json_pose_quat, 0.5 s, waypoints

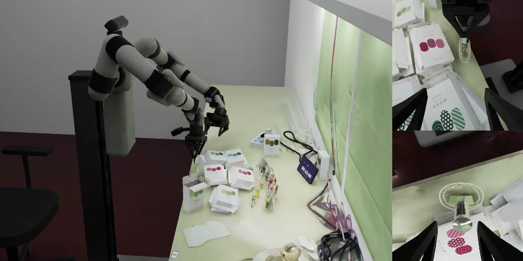R 306 1 106, -1 -1 -100, 28 96 -1, 43. L 366 152 147, -24 -81 -54, -96 29 0, 64. Camera 471 -1756 857, -9 94 -34, 100 9 0
{"right": {"position": [0.306, 0.001, 0.106], "rotation": [0.004, -0.143, -0.990, 0.005], "gripper": 0.043}, "left": {"position": [0.366, 0.152, 0.147], "rotation": [0.385, 0.523, -0.704, 0.287], "gripper": 0.064}}

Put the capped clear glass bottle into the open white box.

{"right": {"position": [0.305, 0.004, 0.097], "rotation": [0.002, -0.137, -0.991, 0.000], "gripper": 0.035}}
